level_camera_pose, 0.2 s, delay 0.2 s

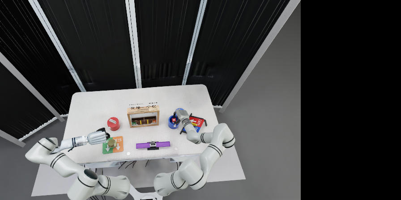R 166 1165 587, -62 79 -4, -7 0 100, 25, tips -16 97 109, -32 119 134, -29 87 77, -41 86 60, -60 81 54. L -324 1069 447, 7 85 52, 99 0 -13, 19, tips 15 96 108, 41 112 136, 36 84 80, 49 85 63, 64 81 53. Camera 1233, -1 83 55, 100 1 0
R542791397438579496493500600025t500500500i500500500m500500500r500500500l500500500 L419767362507585552599500487019t500500500i500500500m500500500r500500500l500500500

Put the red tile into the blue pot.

R542791397439579495493501600050t498496506i500510502 L419767362507585552599500487024
